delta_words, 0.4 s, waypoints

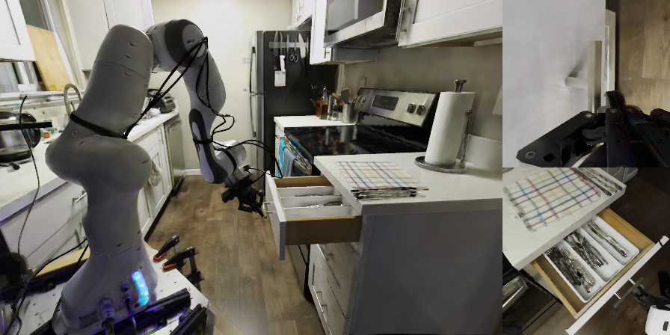R 31 522 864, 58 81 -12, -81 58 -3, 0. Camera 367, -1 35 94, 100 2 0

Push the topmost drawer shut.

R right 110 away 10 ccw 1 tipright 1
